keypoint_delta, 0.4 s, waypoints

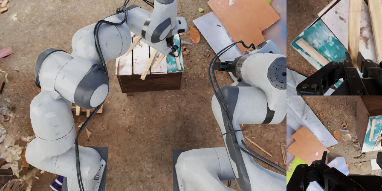R 313 763 369, 3 88 48, -100 0 5, 88. L 105 1010 564, 9 99 -8, -77 12 63, 16. Camera 1402, 0 95 32, 100 1 0

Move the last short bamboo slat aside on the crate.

R500500500496500500505500500 L497518501516498491495502516
